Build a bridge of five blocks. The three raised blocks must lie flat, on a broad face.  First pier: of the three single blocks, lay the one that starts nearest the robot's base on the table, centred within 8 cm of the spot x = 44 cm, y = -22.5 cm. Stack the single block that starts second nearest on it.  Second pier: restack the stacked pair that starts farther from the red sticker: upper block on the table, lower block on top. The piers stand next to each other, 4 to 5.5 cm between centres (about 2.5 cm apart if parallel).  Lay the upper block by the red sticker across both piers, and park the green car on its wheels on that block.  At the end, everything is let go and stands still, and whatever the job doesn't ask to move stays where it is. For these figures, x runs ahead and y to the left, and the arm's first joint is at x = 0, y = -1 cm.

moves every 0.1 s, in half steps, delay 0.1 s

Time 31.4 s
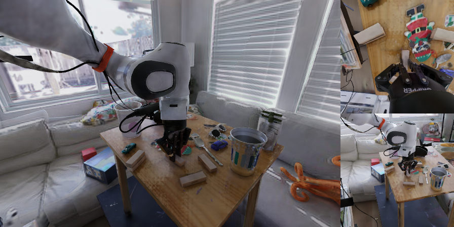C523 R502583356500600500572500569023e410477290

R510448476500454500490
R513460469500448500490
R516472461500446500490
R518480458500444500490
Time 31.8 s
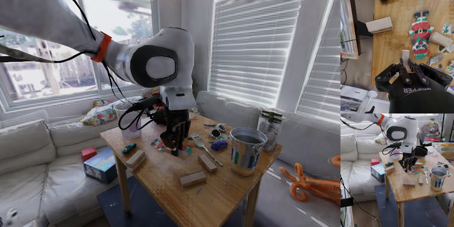C523 R504577352500600500553500585023e408476288

R517486455500444500490
R518488453500444500490
R518490453501442498490
R519492451501442498490
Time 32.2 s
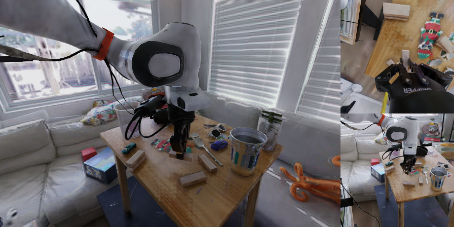C523 R508576345499600500523500597023e408476287

R519494451501442498490
R519496451499444497490
R519500451499444497490
R519502451499444497490
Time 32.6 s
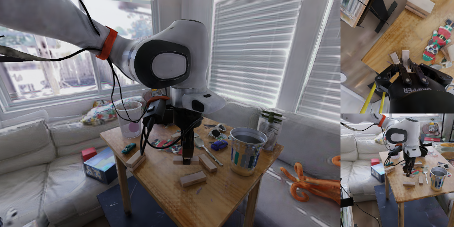C523 R511576340499600500498500600023e409476286

R517510455501446498490
R515518460501450498490
R513520469501458498490
R510524480502474496490
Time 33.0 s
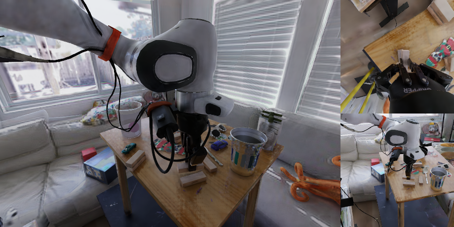C523 R512577334498600500473500596023e409476286

R509524491502486496490
R507526495500494496490
R506526496500496496490
R508526497501498494490
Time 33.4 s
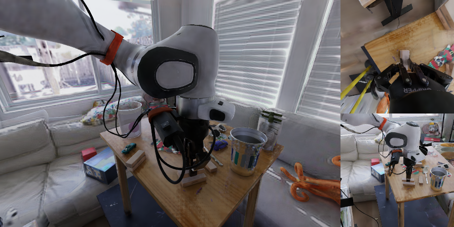C523 R512580334497600499468500595023e410476286

R508522497503498495490
R508516497
R506510496
R506506496
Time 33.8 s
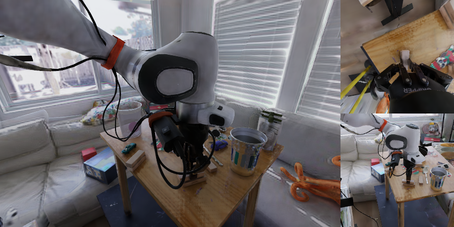C523 R512582334498600499467500595023e411476286

R506504496
R504504495
R502502496
hold
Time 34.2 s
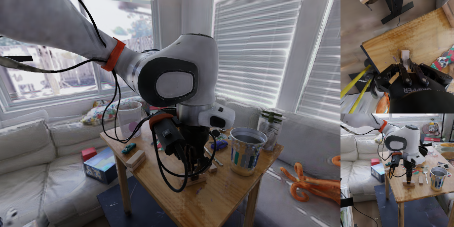C523 R514583333500600500467500594023e411476286

hold
R496498500
R496498500
R496498500
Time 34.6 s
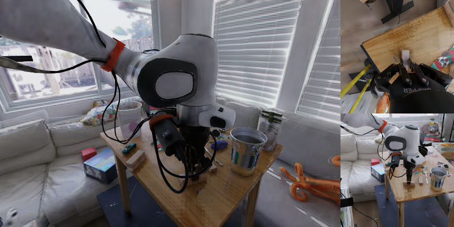C523 R514583333500600500467500594023e411476286

hold
hold
hold
hold
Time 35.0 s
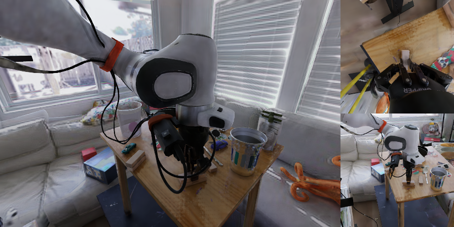C523 R513583333500600500467500594023e410476286

hold
R502498501500500500523
R502498501500500500523
R502500501500500500523
R502500501500500500516
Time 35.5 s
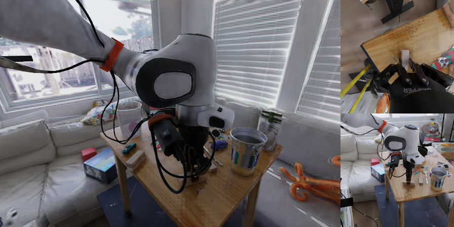C523 R513583333500600500467500594040e410476286

R502500501500500500507
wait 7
R502478501
R502456501
R477440511500484500500
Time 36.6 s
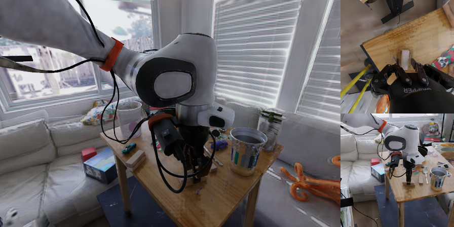C523 R514581333501600501467500594047e409476285

R448432521499468502500
R421446531498458504500
R404464538498454504500
R414484532498462504500
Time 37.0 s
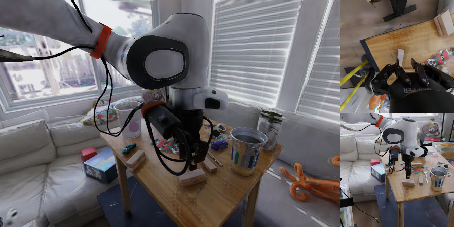C523 R507572337501600500451500587047e404475283

R410496530499462502500
R406502528499460502500
R418502523501466503500
R412502526501464503500
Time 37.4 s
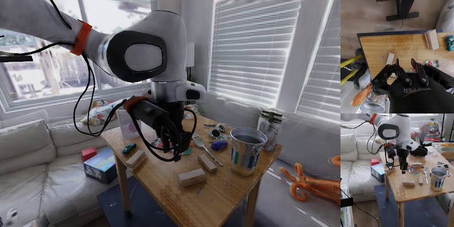C523 R496572343501600499435501576047e397475281

R408500529501460503500
R417502524501466503500
R416500526501466503500
R420500523501466503500
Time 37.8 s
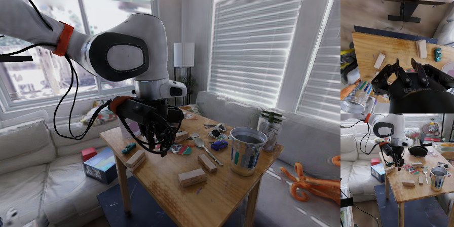C523 R486572347501600499422502563047e392475278

R422500523501468503500
R437500516500476504500
R443502512500480504500
R451502510500482504500
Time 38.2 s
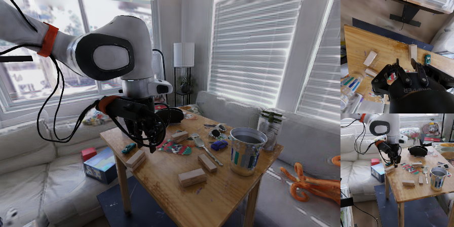C523 R478572351502600499414502550047e388476275

R455502510502484505500
R458500509502486505500
R461500508500488504500
R463500507501488503500
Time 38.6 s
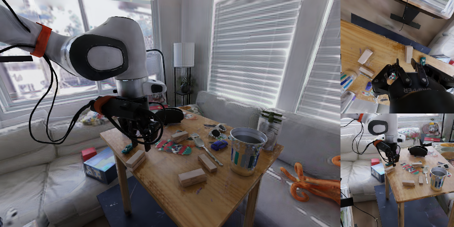C523 R474572352501600500411501545047e387476274

R463500507501490503500
R463500507501490503500
R469500505500492504500
R476500504500494504500
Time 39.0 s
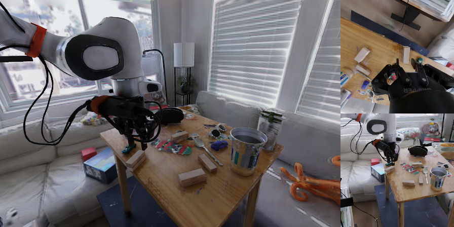C523 R471572353502600499409502541047e386476273

R479500501
R482502500
R482502500
R482502500
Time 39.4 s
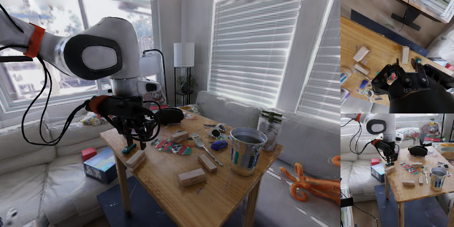C523 R470572353501600499408501539047e385476273

R487500500
R492500498
R496498498
hold
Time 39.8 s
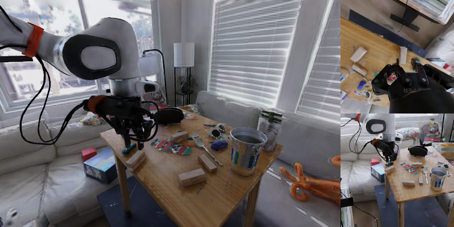C523 R469572353500600499408500539047e385476272

hold
hold
hold
hold
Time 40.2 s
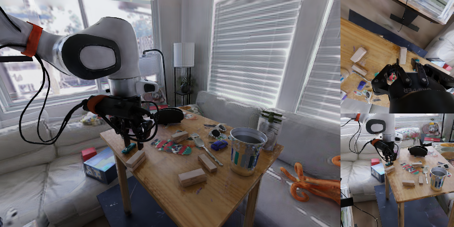C523 R469572353500600500408500539047e385476272

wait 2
R498518499500502500500
R498532499
R498540499501504498500
R503540504
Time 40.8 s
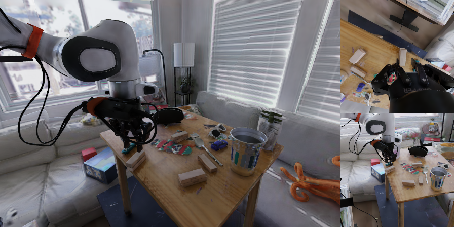C523 R468574352499600499408499539047e385476272

R505536507
R506532510
R508528511
R508526511
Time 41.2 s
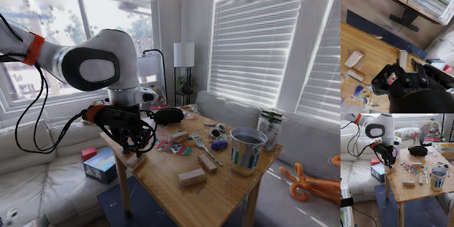C523 R467579352499600499408500539047e385476272

R508526511
R507524512
R509520513
R509514513
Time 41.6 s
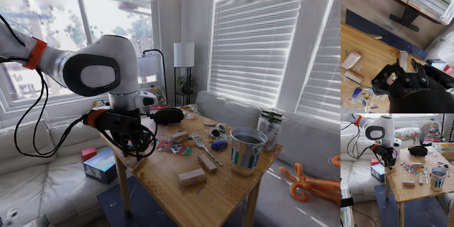C523 R467581351499600499408500539047e386476273

R509510513
R508508511
R508508511
R506506510
